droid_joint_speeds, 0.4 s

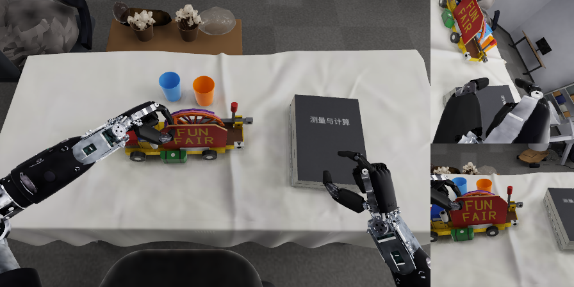R joints 13 -51 -2 -124 7 -3 -15, 323 -278 199, 78 59 -22, 51 -39 76, 43, tips 28 9 145, 17 73 142, 2 26 75, -14 30 76, -32 34 79. L joints -71 54 -65 -86 41 32 -6, 436 72 151, 3 -77 -64, 100 3 1, 5, tips -16 35 137, -5 64 133, 6 33 70, 22 35 69, 39 39 69. Camera 112 -23 772, 42 0 -91, -1 -100 0

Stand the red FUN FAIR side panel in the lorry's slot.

[0.00, 0.00, 0.00, 0.00, 0.00, 0.00, 0.00, 0.49, 0.000, 0.000, 0.000, 0.000, 0.000, 0.000, 0.000, 0.000, 0.000, 0.000, 0.000, 0.000, 0.000, 0.000, 0.000, 0.02, 0.00, -0.01, 0.00, -0.01, -0.02, 0.01, 1.00, 0.000, 0.000, 0.000, 0.000, 0.000, 0.000, 0.000, 0.000, 0.000, 0.000, 0.000, 0.000, 0.000, 0.000, 0.000]
